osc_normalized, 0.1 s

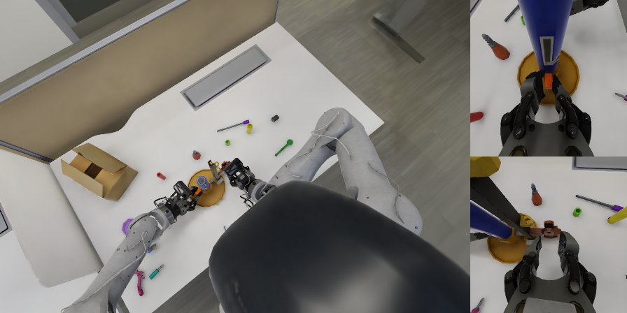R 383 -109 92, 85 12 -51, 13 -99 -1, 34. L 392 55 63, 10 -87 -48, -99 -12 0, 12. Camera 189 17 1007, 24 -18 -95, -61 -79 0

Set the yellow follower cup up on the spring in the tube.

[0.003, -0.067, 0.011, -0.005, 0.057, -0.025, 0.41, 0.000, 0.000, 0.000, 0.000, 0.000, 0.000, 1.00]
